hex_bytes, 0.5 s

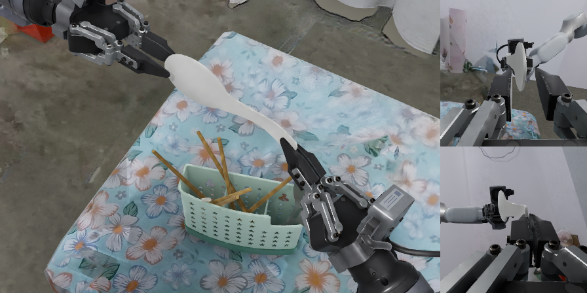R 74 500 340, -57 -40 72, 66 31 68, 4. L -58 459 418, 81 1 -58, -57 -23 -79, 25. Camera 868, 0 83 56, 100 0 0

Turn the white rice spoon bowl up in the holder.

7FF7FC7FF800800800FFF7FF80183E8098037F9FFF
